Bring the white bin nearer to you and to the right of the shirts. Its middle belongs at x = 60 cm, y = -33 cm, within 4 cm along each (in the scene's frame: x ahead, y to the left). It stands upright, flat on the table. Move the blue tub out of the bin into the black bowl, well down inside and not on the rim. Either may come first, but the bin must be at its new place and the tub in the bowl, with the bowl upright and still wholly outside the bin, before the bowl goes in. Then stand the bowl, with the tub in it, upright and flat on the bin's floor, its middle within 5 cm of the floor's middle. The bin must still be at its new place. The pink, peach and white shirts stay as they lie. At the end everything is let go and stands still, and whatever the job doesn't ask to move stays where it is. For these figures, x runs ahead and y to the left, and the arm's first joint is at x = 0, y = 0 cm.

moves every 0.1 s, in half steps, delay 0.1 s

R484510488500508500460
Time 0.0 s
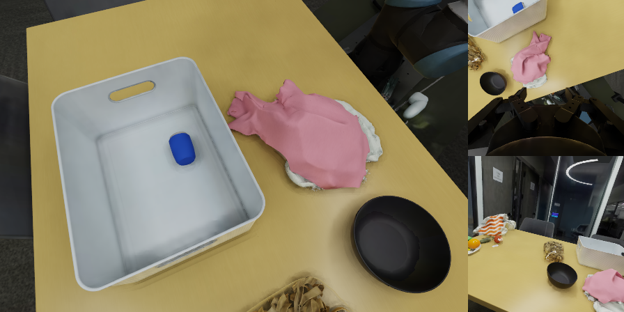C563 R553553360501600498499502600085

R470520474500518500460
R439542451500536500460
R422556436500546500472
R409568422500554500488
R409568422500556500500
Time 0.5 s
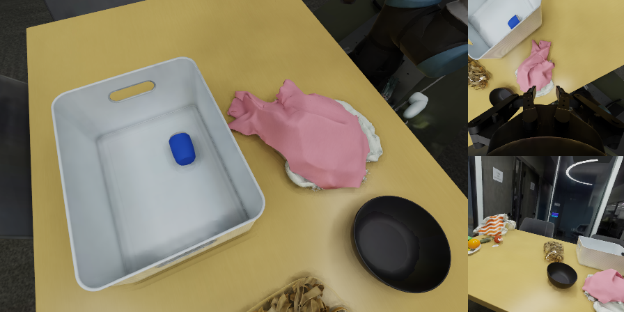C563 R541560350500600498522502598044

R407568421501556498500
R404566422501556498500
R405566421501556498500
R404566422502556501500
R407568421502556501500
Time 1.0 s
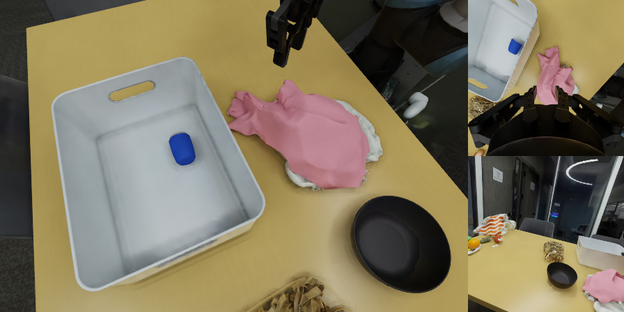C563 R519575332499600498562502578042

R406568423500554500500
R416562430500550500500
R424556436500544500500
R448542455501532498500
R462530468501522498500
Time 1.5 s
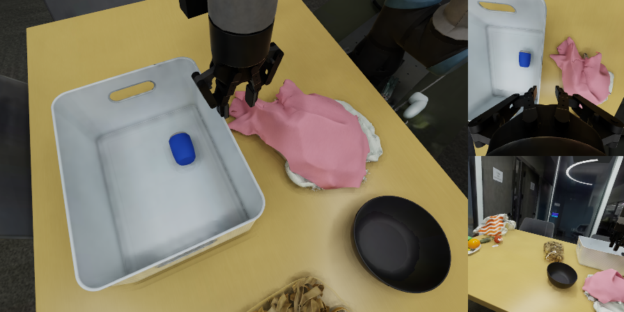C563 R500588316498600499588503548042

R484516488501510498500
R495510493
R502506501
R502504501
R502504501
R502504501
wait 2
R501520498
R501536498
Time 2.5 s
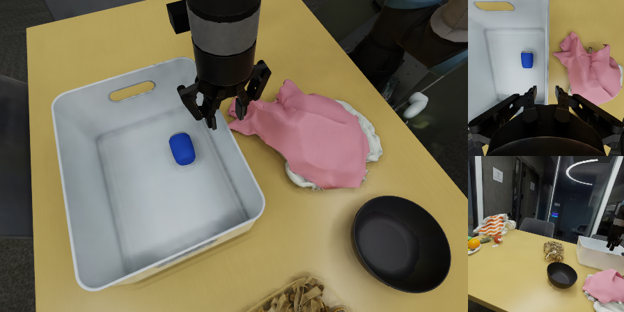C563 R496591313498600499591502542042

R502556496
R504562497
R503556499
R500540500
R500520500500502500460
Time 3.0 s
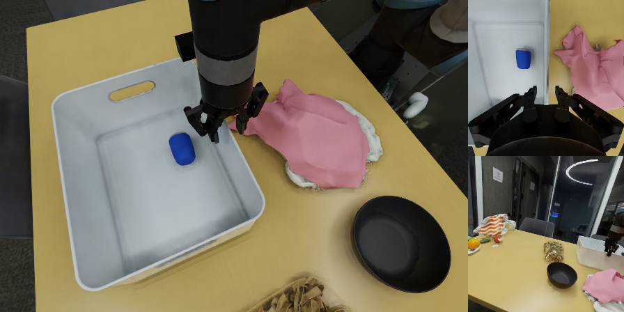C563 R497602313499600499591502542042

R500508500500502500460
R500502500500500500460
R500500500500500500473
R500500500500500500488
R500500500500500500495
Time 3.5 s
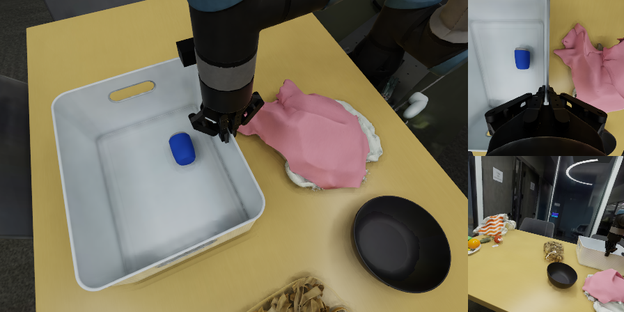C563 R497604313499600499591502541005

R500500500500500500495
R500500500500500500495
R490490506
R480482513
R461484539500504500496
R449494560500506500496
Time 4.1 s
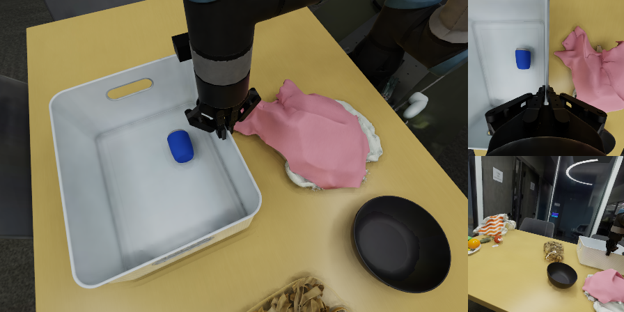C563 R495602314499600499591502541004

R442500579500508500496
R445498582500506500496
R451498587500508500496
R456496590499508502496
R466496593499508502496
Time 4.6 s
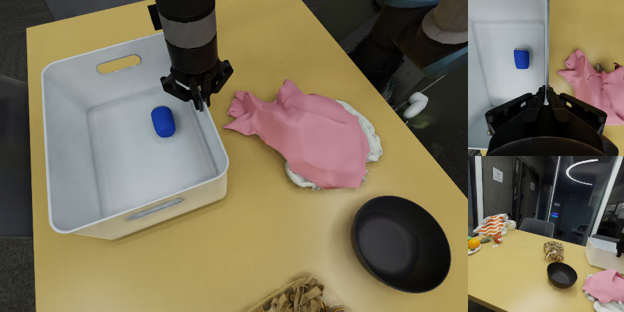C563 R483603332499600499593501536004

R472496595499506502496
R480494597500506500496
R486494598500508500496
R495494598502508501496
R500494600501508503496
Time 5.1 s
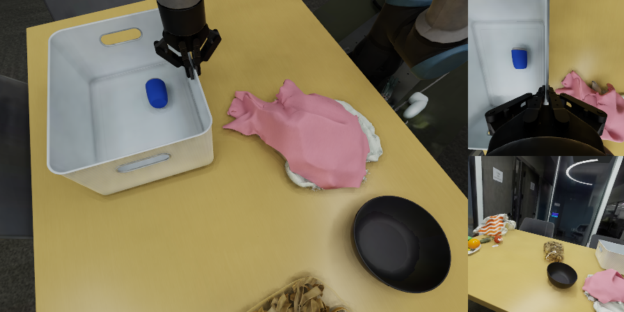C563 R477603353499600499595501531005

R507494599499506502496
R512494599499506502496
R514494585500506500496
R516494572
R516502545
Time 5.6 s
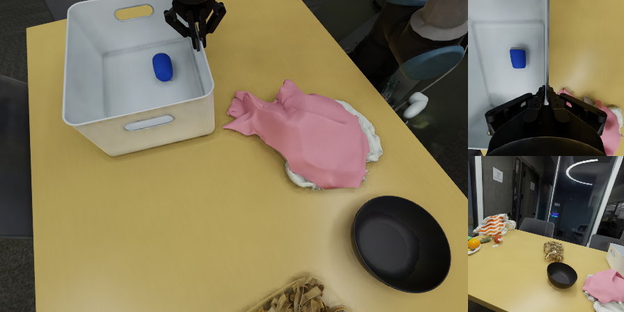C563 R480603375499600499597501526004

R513508528499502502496
R508506511499502502538
R504498506500502500537
R501496503502500501537
R499496502502500501527
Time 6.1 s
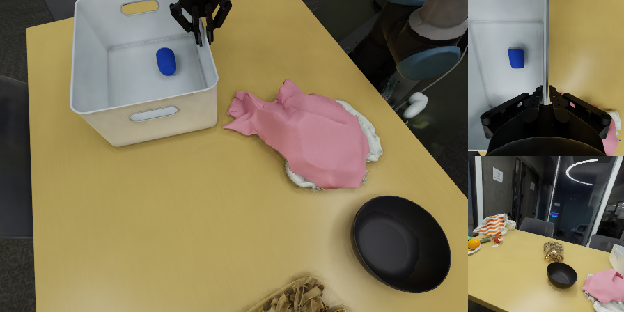C563 R481604379499600499597502525022

R499498502500500500514
hold
hold
hold
hold
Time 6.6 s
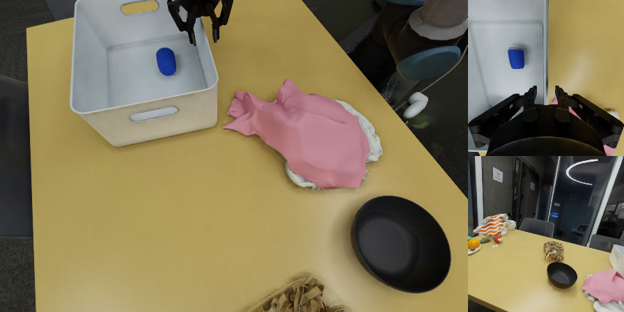C563 R481604379499600499597501525042

R500476500
R500454500
R473436509
R447432521
R407456537500500500532
R387486545501500498532
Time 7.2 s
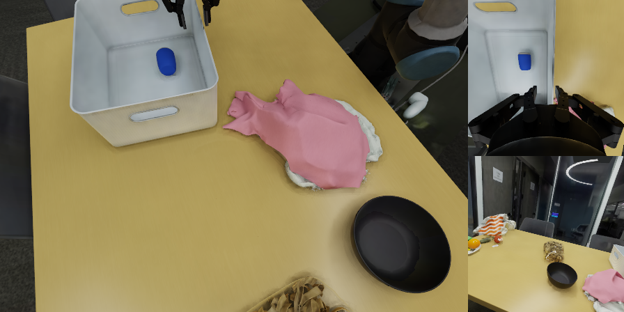C563 R475593381498600499597502525042

R390546544501498498532
R410584539501498498520
R438604528501498498507
R452600521
R470576512
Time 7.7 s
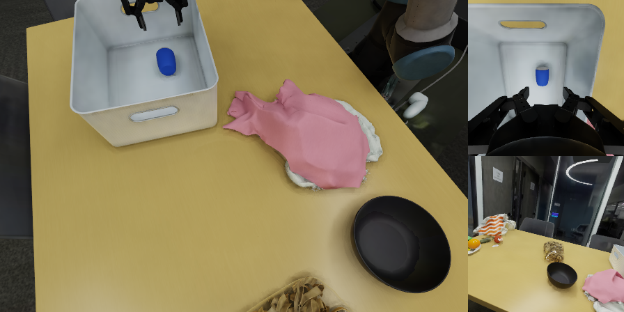C563 R454605389499600500597501526074

R480558510
R492528507
R497516505
R501506503
R502506501
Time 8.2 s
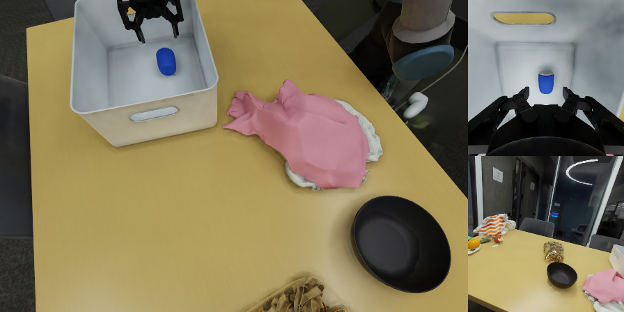C563 R451613391499600500597501526074

R502506501
R502506501
hold
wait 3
R499526502
R497550501
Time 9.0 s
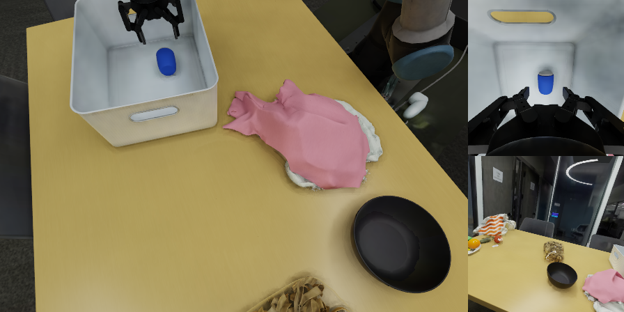C563 R451614391499600500597501526074

R498578499501502498500
R498586499
R501574498
R501554498
R501526498500500500460
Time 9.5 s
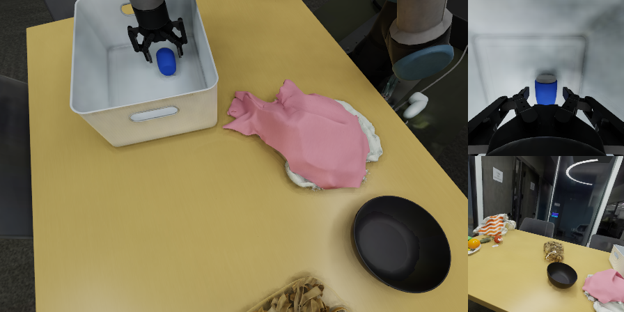C563 R451630391500600500597500525074

R499512497498500499460
R499500497500500500460
R499500497500500500460
R500500500499500502460
R501500498499500502460
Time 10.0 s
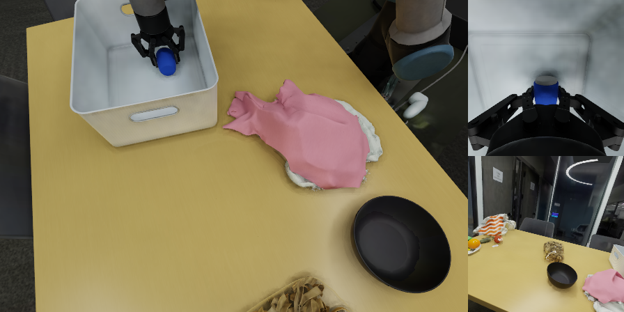C563 R451633391500600500597500525049

R501498498500500500460
hold
hold
hold
hold
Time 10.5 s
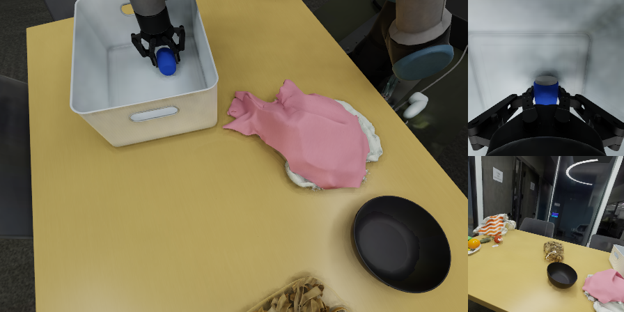C563 R451633391500600500597500525049

R501472498
R502446496
R514400485499492502490
R524372474499484502490
R541354457499472502490
R549358448500468500490
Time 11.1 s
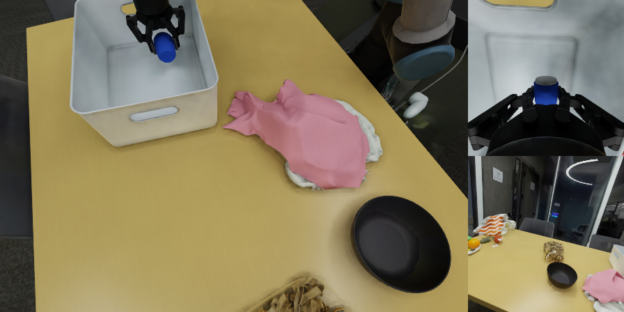C563 R455612387501600500594499533049

R566370432499464502490
R572382424499464502490
R587404413499462502490
R595420406501460503490
R603448399501462503490
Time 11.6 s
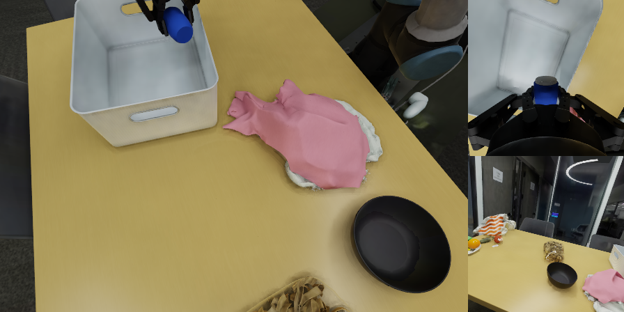C563 R471590372501600500582499557049

R606466396499464502490
R609484395500466500490
R611488394499466502490
R611492394499466502490
R611494394499466502490
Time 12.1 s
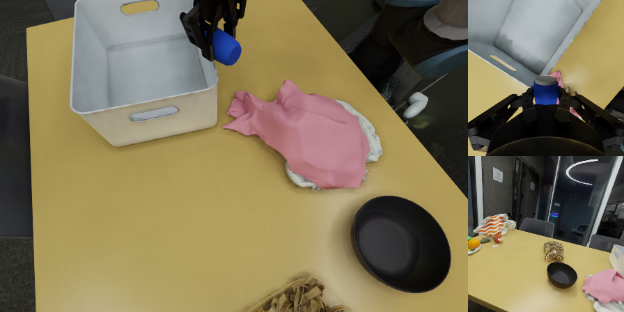C563 R495585347500600500563500578049

R610498393500466500490
R610500393500466500490
R609506395500466500490
R609512395499464502490
R609522395499464502490
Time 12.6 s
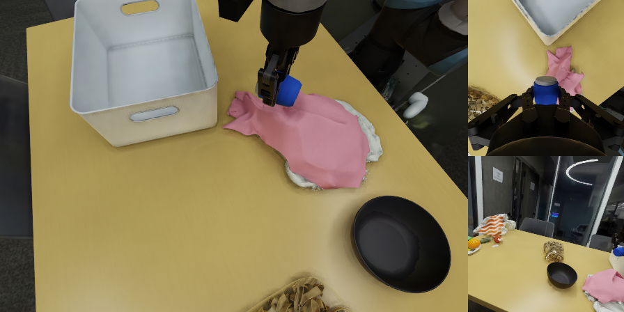C563 R520587323501600500540499592049

R608528397499466502490
R605538398500466500490
R603546401500466500490
R602552400500466500490
R604554399500466500490
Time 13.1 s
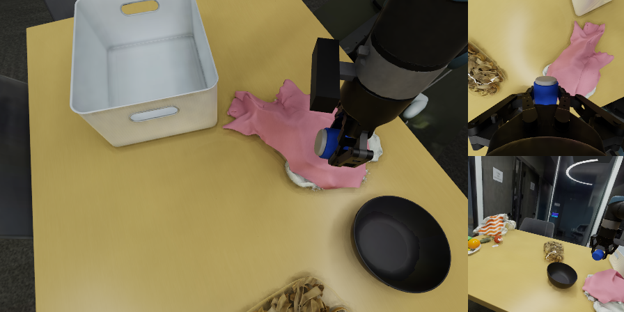C563 R545595299500600500513500599049

R602554400500466500490
R602552400500466500490
R592548407500470500490
R587544413500472500490
R563532435500478500490
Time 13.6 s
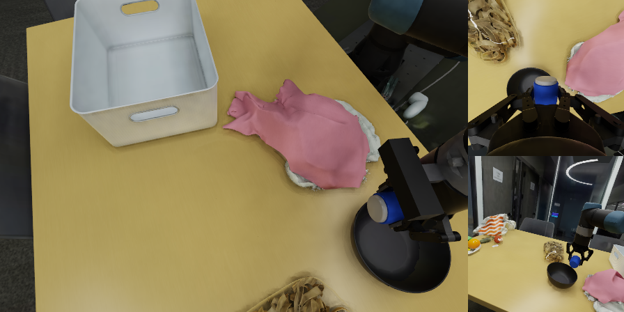C563 R568607277500600500488500599049

R544522455499484502490
R518508477499492502490
R507502490
hold
hold
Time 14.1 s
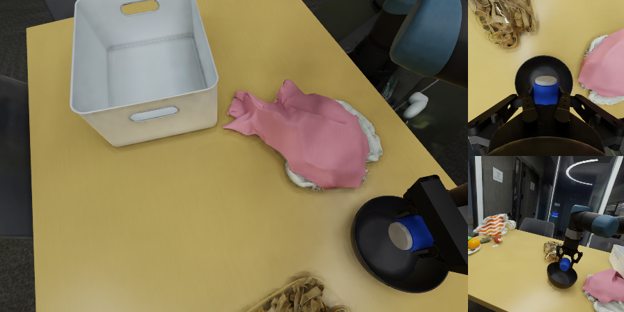C563 R575611270500600500479500598049

hold
R501520498
R502544496
R505574494
R506586492
R504576495
R503556499
